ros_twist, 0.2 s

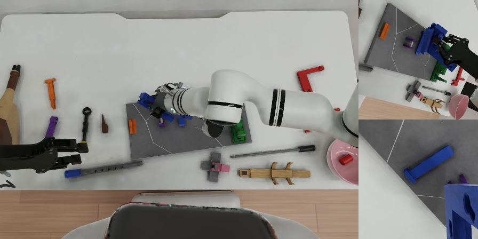R 357 81 142, 26 46 -85, -89 45 -3, 14. L 199 212 328, 10 -76 -64, 44 -55 72, 37. Camera 145 3 861, 22 1 -98, -2 -100 -2

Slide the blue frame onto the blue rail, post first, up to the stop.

right_twist: {linear: {x: -0.041, y: -0.019, z: -0.006}, angular: {x: -0.30, y: -0.19, z: 0.55}}
right_gripper: {position: 0.000}
left_twist: {linear: {x: 0.000, y: 0.000, z: 0.000}, angular: {x: 0.00, y: 0.00, z: 0.00}}
left_gripper: {position: 0.036}
